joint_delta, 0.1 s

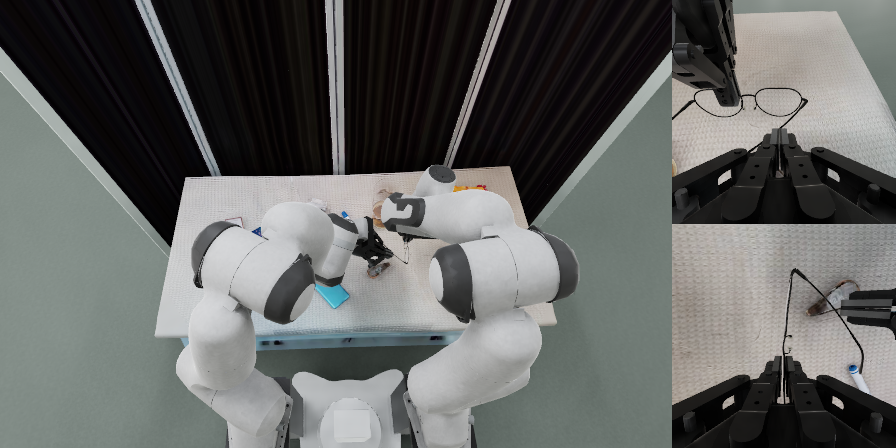R joints 12 4 -9 -145 15 148 126, 457 -210 119, -1 13 -99, 1 99 13, 4. L joints -35 16 1 -136 -96 140 98, 402 -139 120, 0 -77 -64, -100 2 -2, 1. Camera -134 13 1240, 50 0 -87, -3 -100 -2

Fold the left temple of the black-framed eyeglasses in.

R500500500500500500500496 L502571502585530486468499
